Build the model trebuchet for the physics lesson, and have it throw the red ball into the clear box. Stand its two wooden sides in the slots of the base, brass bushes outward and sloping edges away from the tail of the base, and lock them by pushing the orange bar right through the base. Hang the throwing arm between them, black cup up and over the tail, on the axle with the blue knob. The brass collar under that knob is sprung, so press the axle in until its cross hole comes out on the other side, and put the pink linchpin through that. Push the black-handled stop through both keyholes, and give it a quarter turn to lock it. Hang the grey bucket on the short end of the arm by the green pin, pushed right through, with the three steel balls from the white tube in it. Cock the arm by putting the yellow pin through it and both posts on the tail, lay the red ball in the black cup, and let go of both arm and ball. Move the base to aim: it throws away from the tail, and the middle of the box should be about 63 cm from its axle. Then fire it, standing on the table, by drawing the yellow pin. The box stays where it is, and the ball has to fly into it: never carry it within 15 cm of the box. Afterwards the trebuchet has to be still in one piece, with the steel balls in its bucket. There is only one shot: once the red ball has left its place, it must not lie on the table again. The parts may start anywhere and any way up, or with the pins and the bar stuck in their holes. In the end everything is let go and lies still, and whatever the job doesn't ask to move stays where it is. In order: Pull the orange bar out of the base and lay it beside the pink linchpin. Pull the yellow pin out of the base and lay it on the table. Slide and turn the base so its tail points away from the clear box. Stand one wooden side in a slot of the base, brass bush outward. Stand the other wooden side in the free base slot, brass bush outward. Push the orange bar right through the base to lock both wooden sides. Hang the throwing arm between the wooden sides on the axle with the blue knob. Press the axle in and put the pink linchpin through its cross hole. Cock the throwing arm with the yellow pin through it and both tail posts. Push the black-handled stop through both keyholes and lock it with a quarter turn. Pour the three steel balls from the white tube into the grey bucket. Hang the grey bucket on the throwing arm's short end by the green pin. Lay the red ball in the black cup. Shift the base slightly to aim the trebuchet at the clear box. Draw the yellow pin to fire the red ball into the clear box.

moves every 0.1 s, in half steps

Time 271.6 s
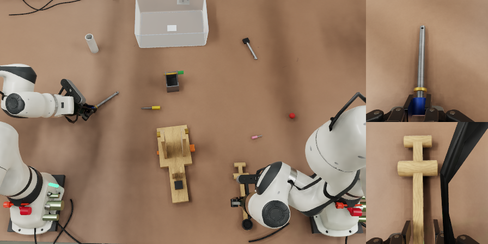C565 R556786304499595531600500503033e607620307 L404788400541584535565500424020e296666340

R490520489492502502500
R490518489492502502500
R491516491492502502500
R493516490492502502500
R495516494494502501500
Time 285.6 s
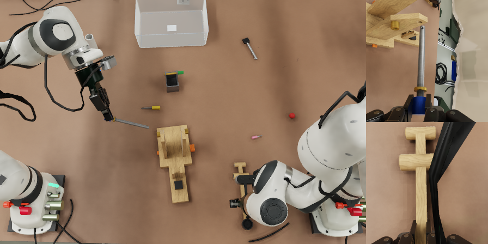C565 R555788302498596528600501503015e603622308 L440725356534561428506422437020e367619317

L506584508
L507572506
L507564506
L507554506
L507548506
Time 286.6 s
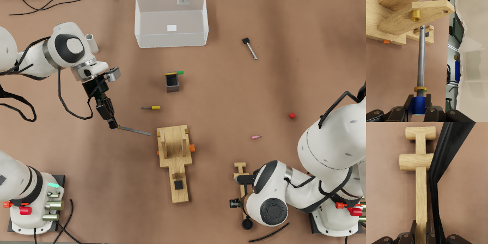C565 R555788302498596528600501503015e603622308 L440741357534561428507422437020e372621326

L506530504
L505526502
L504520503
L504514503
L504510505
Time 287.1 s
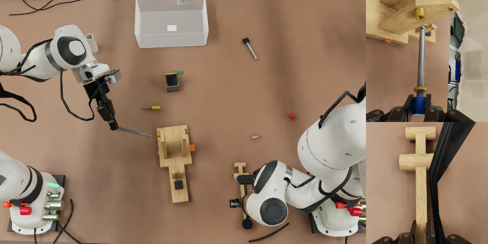C565 R555788302498596528600501502015e603622308 L440743357534561428507422437020e373621328

L504510505
L504510505
L504508503
L503506501
hold
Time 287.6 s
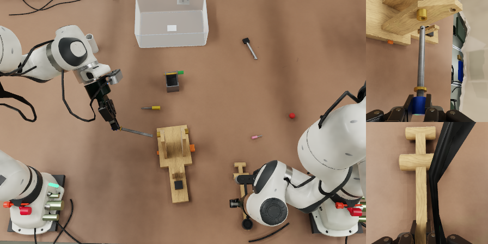C565 R555788302498596528600501502015e603622308 L441745357534562429507424436020e374621328

hold
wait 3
R502494499
R500488500
R494472501
R485458501502498499490
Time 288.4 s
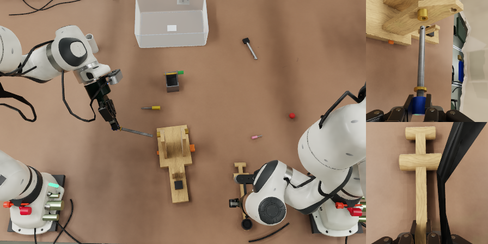C565 R554788302500596527600500501015e604621308 L441745357534562430507424436020e374621328

R463438502507496501490
R445422506512494501490
R429420509516494501490
R422424508517492503490
R422434504516492501490
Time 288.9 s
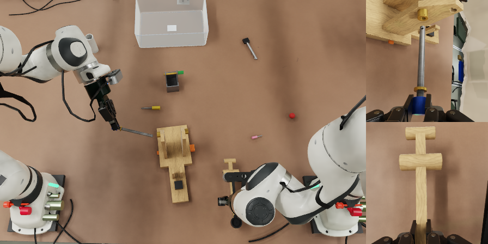C565 R542777303498595531600502503015e610619306 L441745357534562430507424436020e374621328

R421442502515492499490
R420446500516494497490
R418450499516494497490
R442466494512496497490
R439470493511496495490
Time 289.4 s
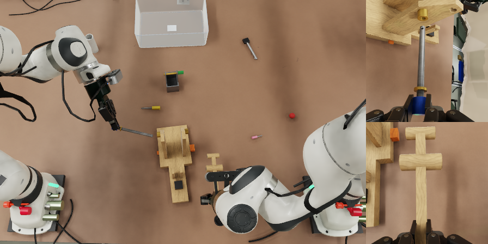C565 R527768304495593537600503506015e609620305 L441745357534562430507424436020e374621328

R436470495511496495490
R423462496514494496490
R440470495511496495490
R438470494512496497490
R432468497514496496490
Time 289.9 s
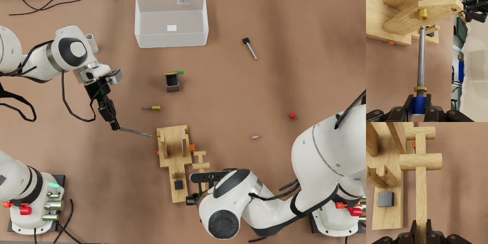C565 R515763304494591542600503508015e604621305 L441745357534562430507424436020e374621328

R424464498514494496490
R437470498514496496490
R442476503512496497490
R447482505512496497490
R450484506512494497490
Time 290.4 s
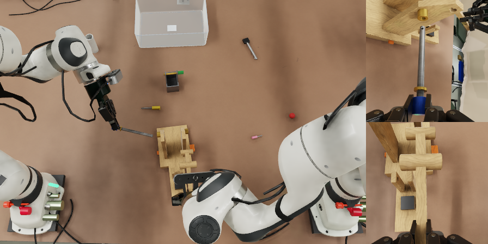C565 R505759305494589545600502510015e599624305 L441745357534562430507424436020e374621328

R452484507513494499490
R465486505513494499490e473512504
R472490506513496499490e476512505
R477492507510496498490
R476492509509498500490
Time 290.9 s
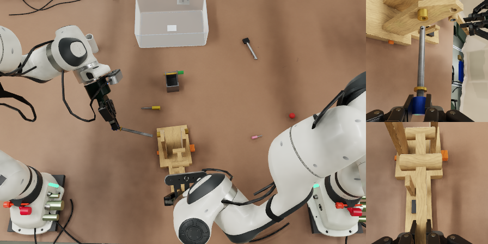C565 R499758305494588547599501512015e595625306 L441745357534562430507424436020e374621328

R476492509509498500490
R479492508509498500490
R484496508509498500490
R489498510508498498490
R493498508508500498490
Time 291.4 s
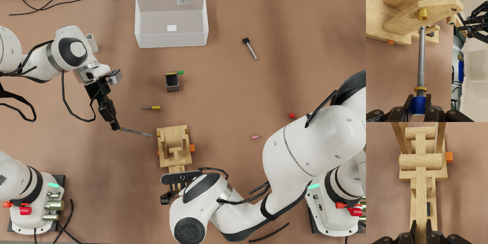C565 R497759307493588548599501512015e592627306 L441745357534562430507424436020e374621328

R494494507508500498490
R494492505509500500490
R495488504507498501490
R495488503507498501490
R496488502507498501490
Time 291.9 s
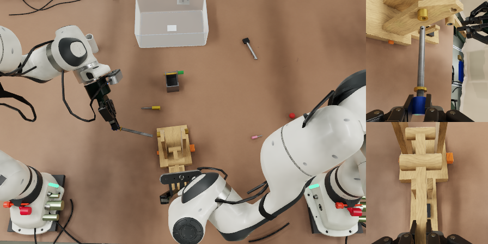C565 R496759307494587549599500513015e592627306 L441745357534562430507424436020e374621328

R498490501507500501490
R500492500
R499496498
hold
hold
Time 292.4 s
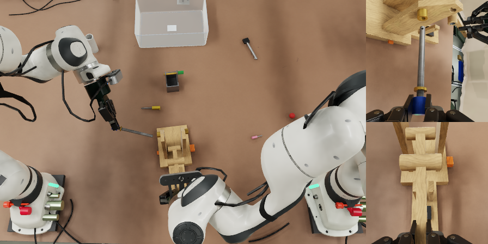C565 R496758307493586551599500513015e592627306 L441745357534562430507424436020e374621328

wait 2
R499502507502500499490
R498504514504502500490
R496504524
R496504529
R496504533502498499490
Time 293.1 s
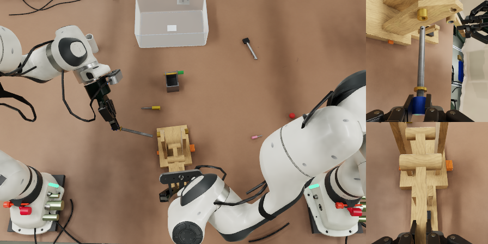C565 R496758310494585553599500512015e591628306 L441745357534562430507424436020e374621328

R497502537
R498502534499492498490
R502502532498488496490
R506504528497482495490
R512504525496478495490
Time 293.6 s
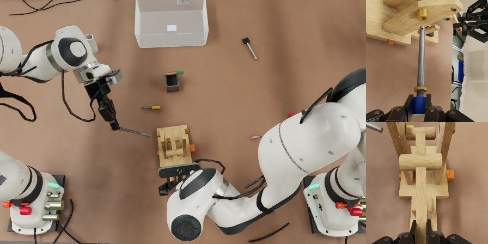C565 R495758316493583555599498515015e591628308 L441745357534562430507424436020e374621328

R512504521494480496490
R514500520494482496490
R511496519495486498490
R509492518496490500490
R509492515495492503490
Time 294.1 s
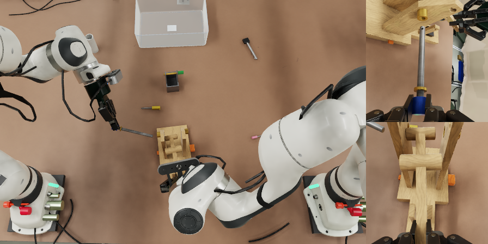C565 R496759319493583555598496520015e591627309 L441745357534562430507424436020e374621328

R510494513495492503490
R514494511495492503490
R516494510494492501490
R514494507494494501490
R512494507495498503490
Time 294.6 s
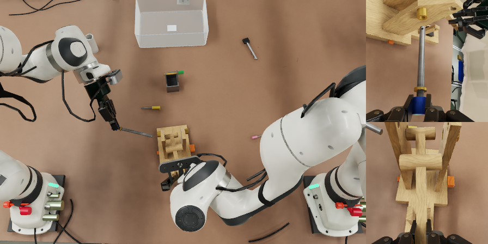C565 R496759320492583554598496521015e592627309 L441745357534562430507424436020e374621328

R507494506493502503490
R504494505494506505490
R500496504494512507490
R494496505494516507490
R491496509494516505490
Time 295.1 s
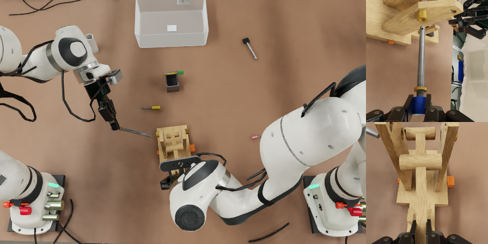C565 R496759321492583555599499516015e592627309 L441745357534562430507424436020e374621328

R489498510493514503490
R493502512494510501490
R497504512495506498490
R499506512495504498490
R500506509495504498490
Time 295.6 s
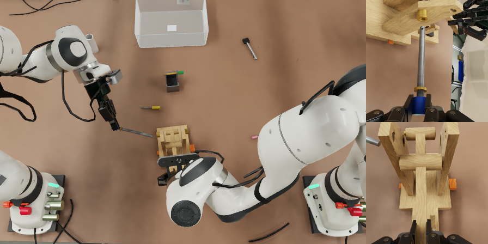C565 R494758323492583555599501513015e592627309 L441745357534562430507424436020e374621328

R501504506495502498490
R502504504
R501504502
R503504501
R503504501
